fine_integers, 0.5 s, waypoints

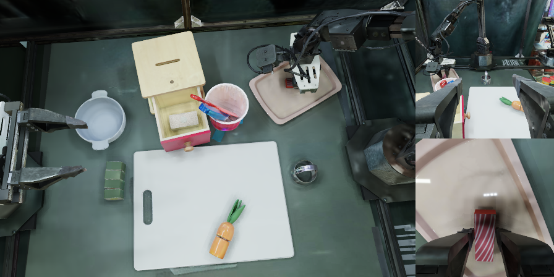R 227 -282 20, -1 -6 -100, 100 -6 -1, 25. L 10 170 294, 2 -100 3, -100 -2 7, 63. Camera -123 -13 715, 29 -2 -96, -8 -100 0
22660,-28162,2032,22610,21277,-839,2455,965,17037,29423,12311,-11327,11858,6280

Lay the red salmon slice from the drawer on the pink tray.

22658,-28221,2149,22611,21278,-791,4468,963,17019,29426,12314,-11335,11858,6280
